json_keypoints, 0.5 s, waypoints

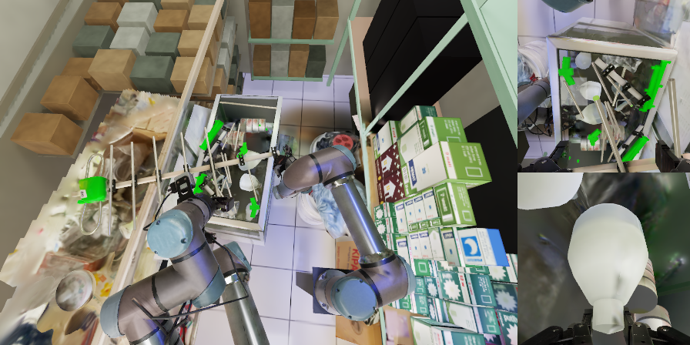R 661 54 57, 43 80 -41, 50 17 85, 34. L 259 186 556, 50 2 -87, -1 100 2, 88. Camera 72 1 1226, 38 6 -92, 7 -100 -4
{"right": {"points": [609.0, -42.4, 106.4, 647.4, 49.7, 34.6, 673.9, 58.7, 80.2]}, "left": {"points": [199.8, 183.0, 659.9, 259.0, 239.5, 556.9, 259.8, 131.9, 554.6]}}

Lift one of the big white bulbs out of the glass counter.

{"right": {"points": [609.2, -52.8, 117.8, 656.2, 42.3, 60.8, 666.1, 45.6, 77.9]}}
